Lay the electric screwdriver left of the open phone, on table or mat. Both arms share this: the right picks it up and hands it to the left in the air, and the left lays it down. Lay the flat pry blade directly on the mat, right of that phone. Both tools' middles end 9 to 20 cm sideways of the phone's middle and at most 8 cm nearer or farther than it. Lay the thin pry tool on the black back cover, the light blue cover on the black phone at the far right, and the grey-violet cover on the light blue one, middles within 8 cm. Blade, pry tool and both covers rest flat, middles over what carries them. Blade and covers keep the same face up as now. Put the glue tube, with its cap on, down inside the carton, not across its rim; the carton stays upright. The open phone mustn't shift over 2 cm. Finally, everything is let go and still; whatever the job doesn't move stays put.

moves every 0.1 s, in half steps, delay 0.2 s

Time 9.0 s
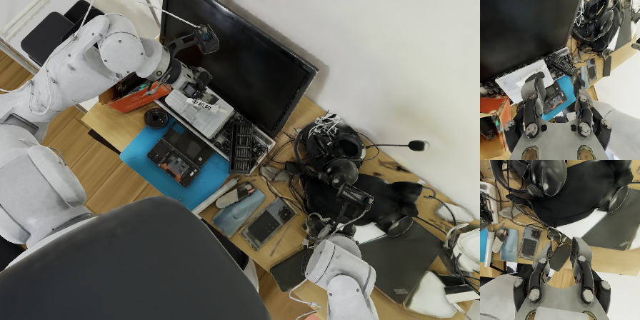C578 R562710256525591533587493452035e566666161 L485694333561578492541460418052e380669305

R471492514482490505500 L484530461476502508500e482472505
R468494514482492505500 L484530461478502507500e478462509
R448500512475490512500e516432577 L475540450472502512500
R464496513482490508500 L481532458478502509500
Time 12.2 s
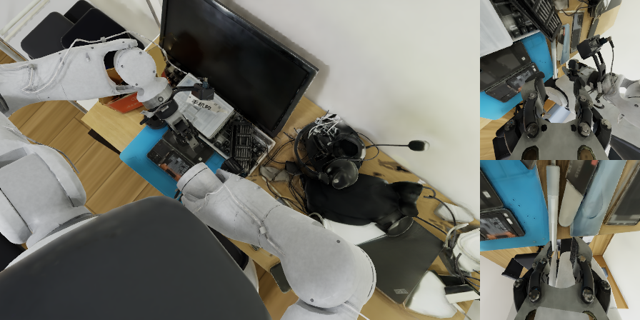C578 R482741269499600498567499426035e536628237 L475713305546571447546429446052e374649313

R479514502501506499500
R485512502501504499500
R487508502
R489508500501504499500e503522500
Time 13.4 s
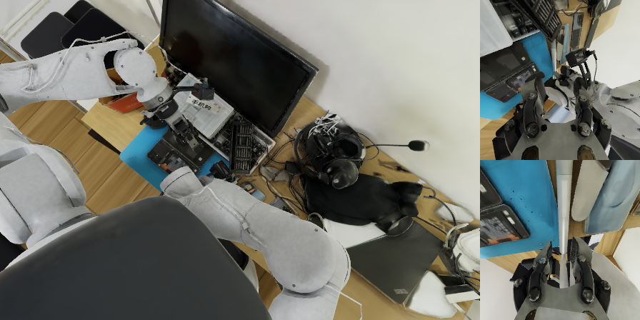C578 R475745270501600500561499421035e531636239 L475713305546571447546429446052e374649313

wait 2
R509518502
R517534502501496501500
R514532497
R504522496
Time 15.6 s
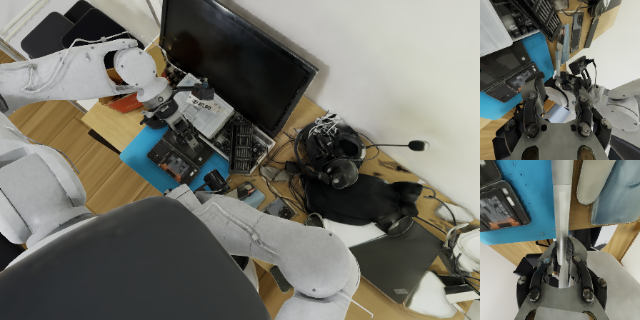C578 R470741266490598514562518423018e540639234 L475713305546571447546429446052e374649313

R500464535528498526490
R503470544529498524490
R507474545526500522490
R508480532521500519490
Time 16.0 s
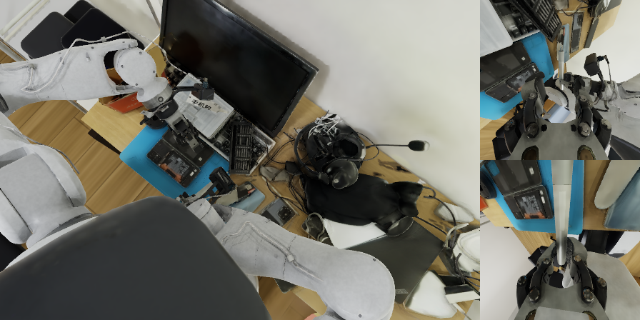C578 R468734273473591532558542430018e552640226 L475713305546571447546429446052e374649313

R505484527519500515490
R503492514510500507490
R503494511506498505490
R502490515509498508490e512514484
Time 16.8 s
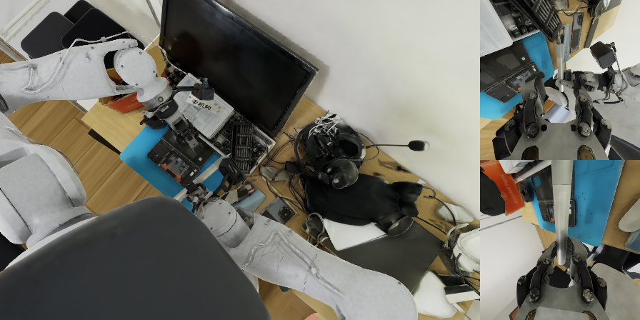C578 R469728282457576549550565443018e559643218 L475713305546571447546429446052e374649313

R505492515509500505490
R503496508
R503500503
hold
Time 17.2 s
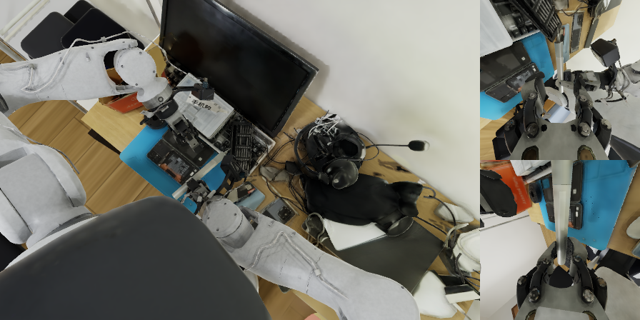C578 R469727285454571553547570446018e560644216 L475713305546571447546429446052e374649313

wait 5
L515520484
L526538469
L519528474
L519522479
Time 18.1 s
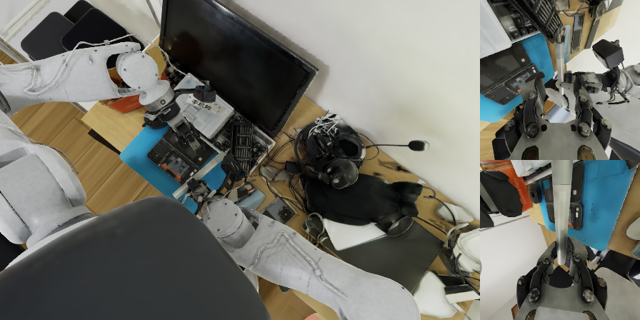C578 R470727285454571553547570446018e560644216 L476716303546571447546430446052e375651313

L519524482
L519522479
L515518487
L512514490
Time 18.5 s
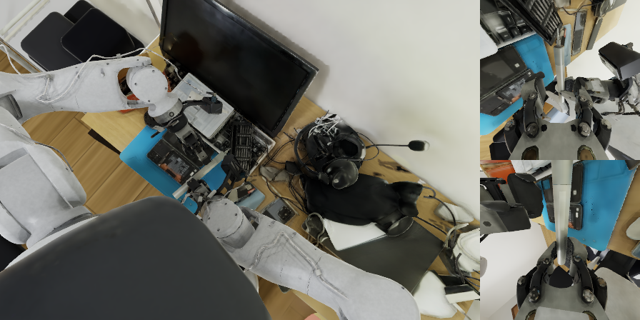C578 R470727285454571553547570446018e560644216 L480721298546571447546430446052e377657312

L511512491
L510510493
L508508494
L507508495
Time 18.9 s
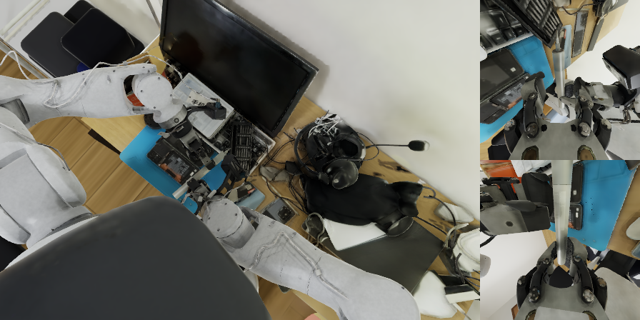C578 R470727285454571553547570446018e560644216 L482724296546571446546429446052e379660312

L507508495
L508508494
L507506495
L504502498500500500460
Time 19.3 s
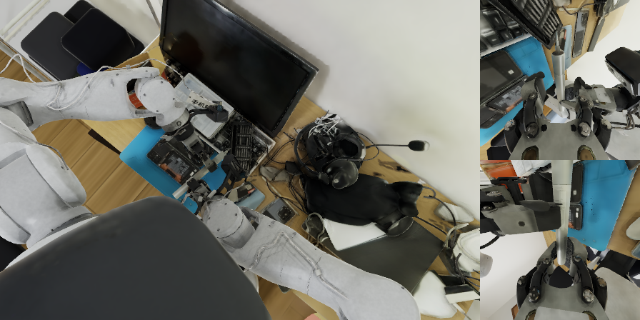C578 R470727285454571553547570446018e560644216 L483726294546571446546429446052e380662311

L501500501500500500460
L501500501500500500462
L500500500500500500481
L500500500500500500483
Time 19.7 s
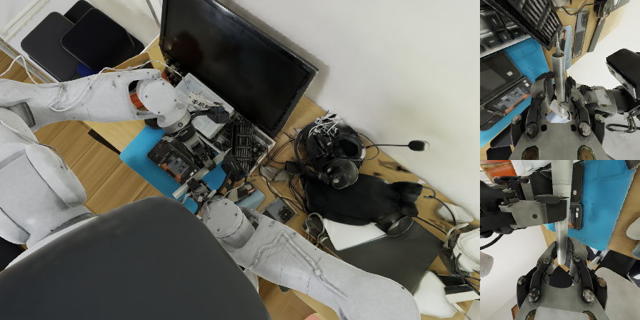C578 R470727285454571553547570446018e560644216 L484727294546571446546429446020e380663311

L500500500500500500483
L500500500500500500483
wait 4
R500500500500500500527
R500500500500500500527
R500500500500500500522
R500500500500500500506
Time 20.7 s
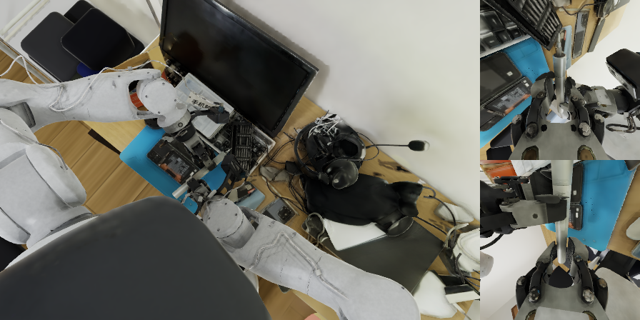C578 R470727285454571553547570446030e560644216 L484727294546571446546429446019e380663311

hold
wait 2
R511484488
R523466475
R530468473496502499500 L481500521
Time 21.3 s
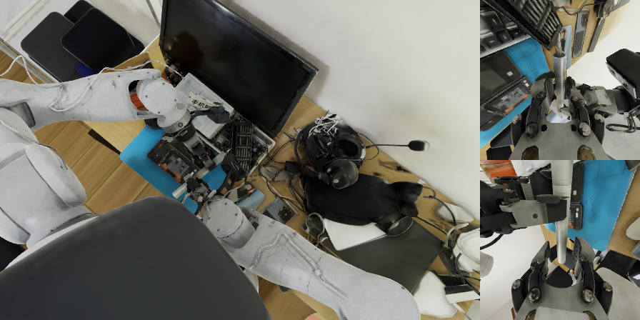C578 R470726285454571553547570447044e561643215 L484727294546571446546429446019e380663311

R530478476491502495500 L462502541501502499490
R532500486484504488500 L452510543507512501490
R534516493478506482500 L450512530511520502490
R535526497474506478500e487496520 L453512522517526499490
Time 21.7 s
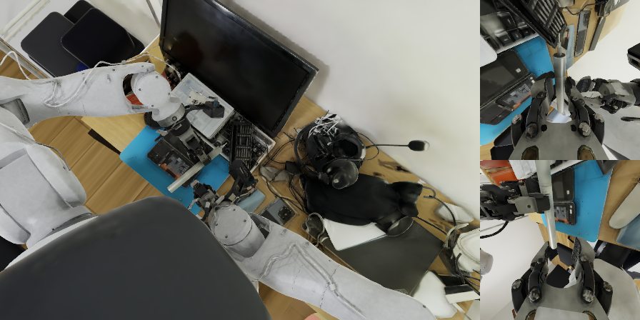C578 R476722280457575550548566442044e564638211 L479727299546571446544429445019e378659312

R535528500471506478500e483500525 L451514517520530499490
R533530503472508480500 L451514512518534501490
R534532502472508480500 L452514510517534499490
R535532500472508480500 L454514512518534498490
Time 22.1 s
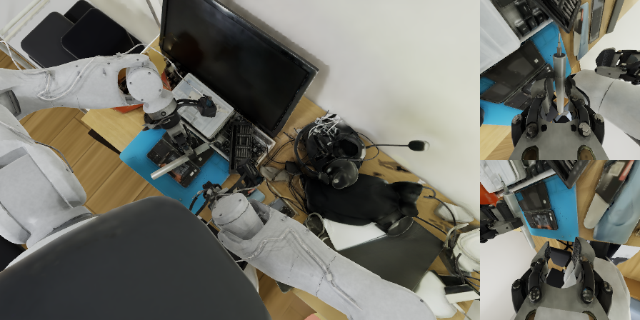C578 R484728278472590534554544428044e561636215 L469729303535577447531437429019e377653314

R537532501474508478500 L451514512520534499490
R538532500472506477500e448470553 L454512512517532499490
R538534500472506477500e439464558 L454512512517532499490
R537548504478506480500 L454514512520532499490
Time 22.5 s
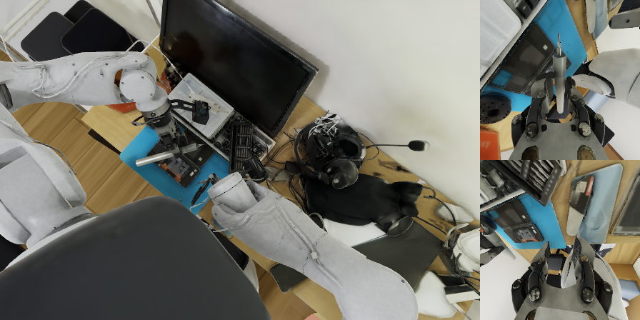C578 R492735277487598515554520418044e555635223 L459732306523584451511447416019e377647316

R528564502482504484500 L451514509518534501490
R511544497488502492500 L449514508517534499490
R497514497e478488515 L452512510517534499490
Re483474512 L448514509517534502490
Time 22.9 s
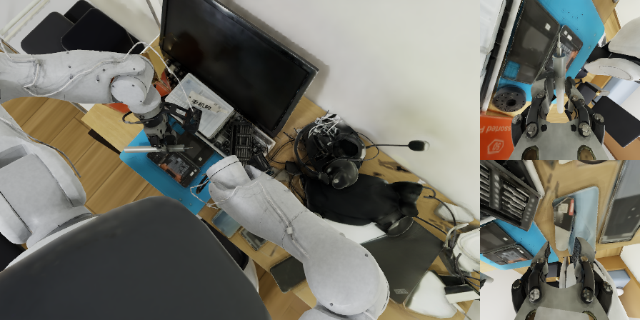C578 R498745277500600501552500415044e545634232 L450735309513590459489460409019e377638318

R504500501 L448514506518534501490
L442514506517536502490e545420522
L442514506517534502490
L449514508517532499490
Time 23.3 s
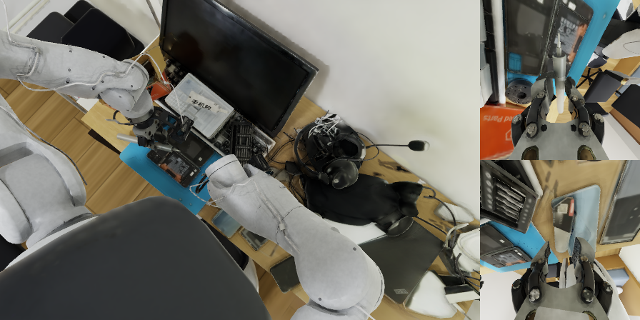C578 R498746276500600500552499415044e542632233 L441738312506595470466473410019e383621324

Re490482505 L449512508517534502490
Re489482506 L451512509517532502490
L454512509517532499490
L455510507514530499490
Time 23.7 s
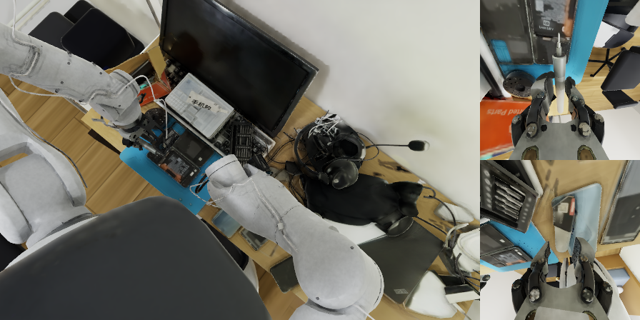C578 R498746277500600500552500415044e541631234 L431741315499598483444485418019e388612325

L461508504513524501490
L465508503510520501490
L479506497504510501490
L483504501504508501490
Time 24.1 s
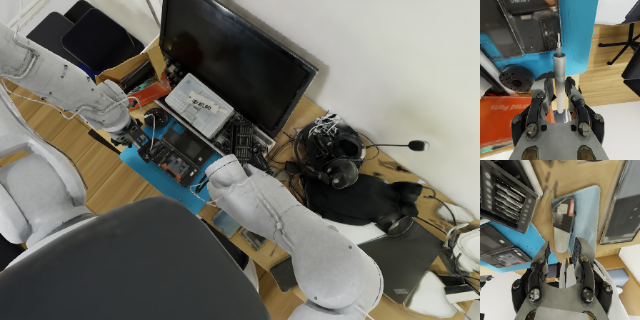C578 R498746276501600499552499415044e541631234 L423743318498600494429495430019e391608325

L485504502506512500490
L482504499504510501490
L484504499503508500490
L486504503504508498490
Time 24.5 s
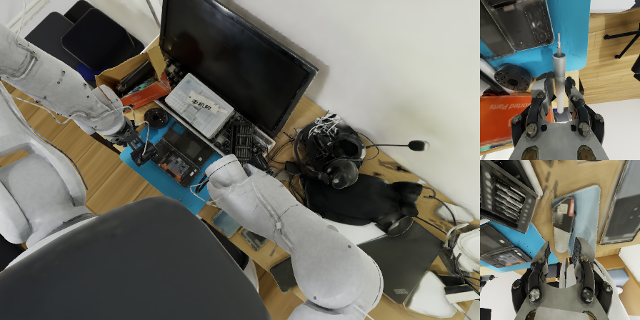C578 R498746276501600500552499415044e541630234 L420744318498600498424497436019e392607326

L485504502504508501490
Re496490502 L484502499504508501490
Re496490502 L490502499
L493500499
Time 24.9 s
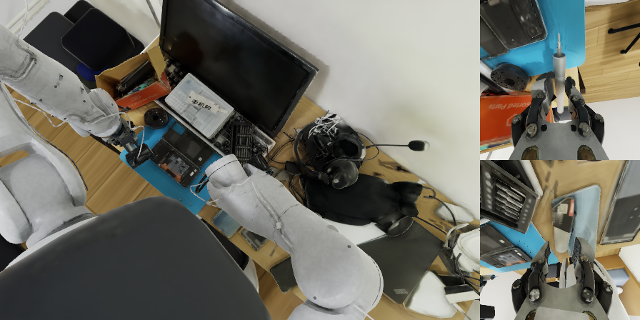C578 R498746276500600500552499415044e541630234 L418745319498600502420500440019e392607326

hold
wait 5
L499516499
L497532497
L496528496
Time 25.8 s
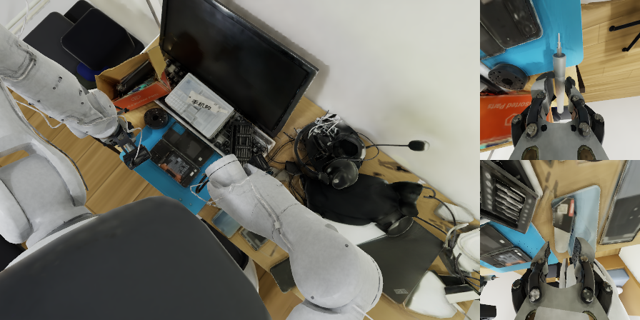C578 R498746277501600500552499415044e540629235 L417745319498600503419500441019e392607326

L497518497
L499512499
L499510499
L499506501500500500515
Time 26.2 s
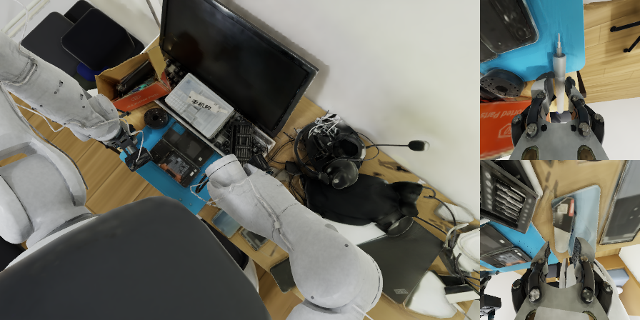C578 R498746277501600500552499415044e540629235 L416750318498600503419500441019e389613326

L499502501500500500515
L500502500500500500513
hold
hold
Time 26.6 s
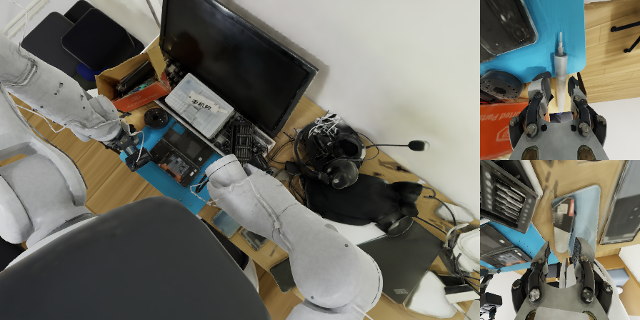C578 R498746277501600500552499415044e540629235 L416751318498600503419500441032e388614326

hold
hold
L501476499
L503454497
L522434491
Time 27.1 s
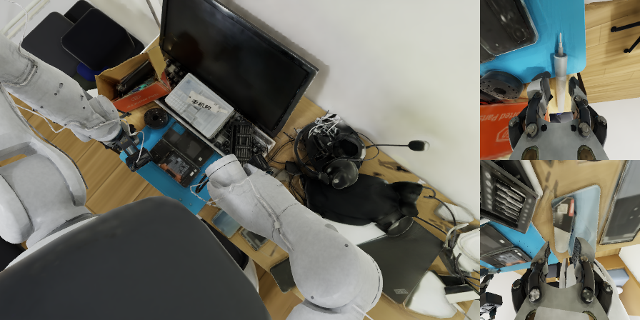C578 R498746277501600500552499415044e540629235 L416750318498600503419500441032e389613326

L539426484
L531452490
L510484498
hold
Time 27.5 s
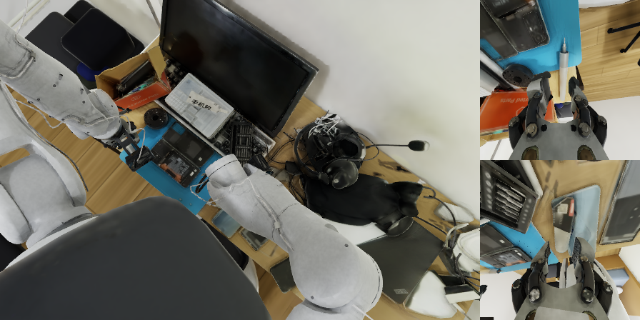C578 R498746277501600500552499415044e540629235 L421737316498600503419500441032e396601325

hold
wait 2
R501516499500502500500
R501532499500504500500
R501526496
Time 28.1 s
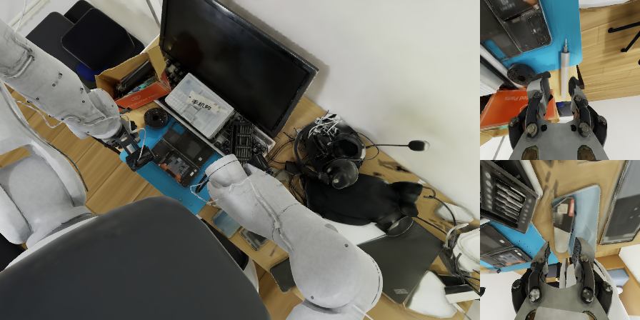C578 R498747277500600500552500414044e540630235 L421737316498600503419500441032e397600325

R500514497
R501510501
R501510501
R500510500
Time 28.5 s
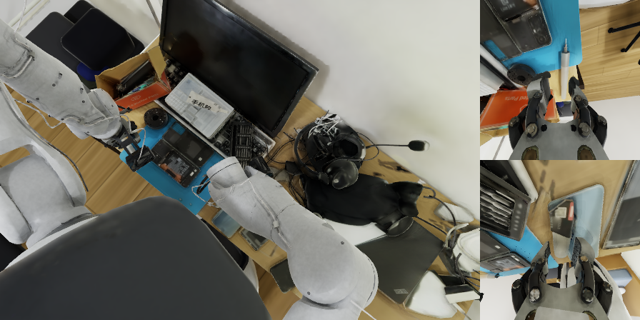C578 R498750276500600499551499414044e539632235 L421737316498600503419500441032e397599325

R500506500501500501460
R500504500500500500460e507510495
R501502499500500500469
R499502499500500500469
